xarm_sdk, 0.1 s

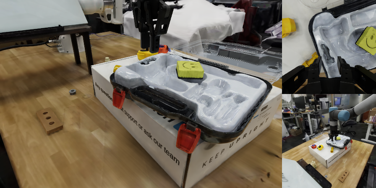R 555 -122 214, -1 0 -100, -36 -93 1, 34. Camera 208 -388 331, 66 56 -51, 64 -77 -1
arm.set_servo_cartesian([555.0, -122.5, 213.9, 179.7, 0.3, -21.4])
arm.set_gripper_position(337)

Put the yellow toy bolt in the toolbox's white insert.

arm.set_servo_cartesian([551.3, -90.8, 206.9, 179.7, 0.3, -40.4])
